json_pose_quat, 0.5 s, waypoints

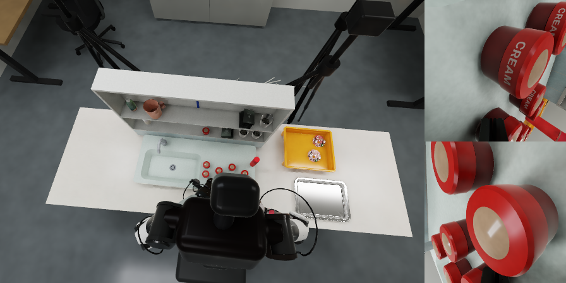R 230 -26 87, 57 42 -70, -57 -42 -71, 0. L 218 49 86, 71 -19 -68, 67 -12 73, 0. Camera 66 49 1331, 32 2 -95, 8 -100 1
{"right": {"position": [0.230, -0.026, 0.087], "rotation": [0.343, -0.823, 0.417, -0.175], "gripper": 0.000}, "left": {"position": [0.218, 0.049, 0.086], "rotation": [0.324, 0.712, 0.578, 0.233], "gripper": 0.000}}

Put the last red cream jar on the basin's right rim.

{"right": {"position": [0.230, -0.036, 0.087], "rotation": [0.338, -0.824, 0.419, -0.176]}, "left": {"position": [0.217, 0.057, 0.086], "rotation": [0.320, 0.712, 0.579, 0.234]}}
